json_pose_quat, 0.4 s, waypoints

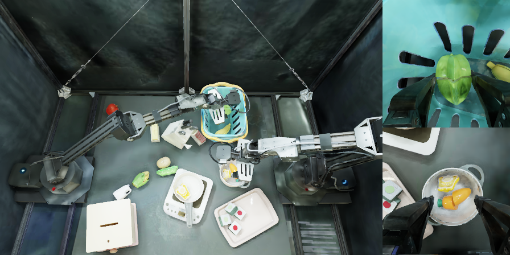R 30 -190 100, 2 28 -96, 100 -8 -1, 60. L 313 -174 45, 28 -50 -82, -96 -20 -21, 49. Camera -254 -9 1002, 45 -2 -89, 0 -100 2
{"right": {"position": [0.030, -0.190, 0.100], "rotation": [0.099, -0.726, -0.672, -0.103], "gripper": 0.060}, "left": {"position": [0.313, -0.174, 0.045], "rotation": [0.101, 0.719, -0.626, 0.286], "gripper": 0.049}}

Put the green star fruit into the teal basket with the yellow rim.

{"right": {"position": [0.030, -0.191, 0.100], "rotation": [0.098, -0.726, -0.673, -0.102]}, "left": {"position": [0.314, -0.174, 0.046], "rotation": [0.102, 0.719, -0.625, 0.287], "gripper": 0.010}}
